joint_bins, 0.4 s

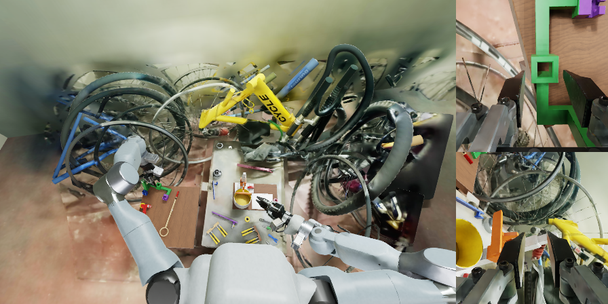R joints -96 -17 11 137 -14 5 36, 326 -81 245, 57 80 -17, 37 -7 93, 22. L joints 138 53 -39 -53 -57 -29 67, 450 472 35, -30 -12 -95, -94 22 27, 36. Camera 79 34 1187, 46 3 -89, 5 -100 -1

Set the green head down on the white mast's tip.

128 128 128 128 128 128 128 60 132 124 120 126 136 133 124 92
